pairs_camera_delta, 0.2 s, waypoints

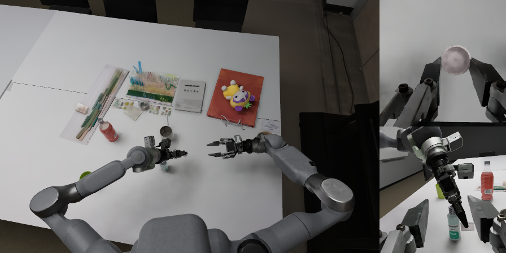R 93 108 1063, -100 9 -3, -9 -88 46, 47. L -32 140 1175, 61 3 80, 78 -21 -59, 30. Camera 1238, -2 -46 -89

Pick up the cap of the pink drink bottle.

R: position x=+0 y=+0 z=+0 rotation rx=-0.1 ry=+0.0 rz=+0.1 grip=+1 | L: position x=+0 y=+0 z=-22 rotation rx=-0.1 ry=+7.5 rz=-5.6 grip=-12
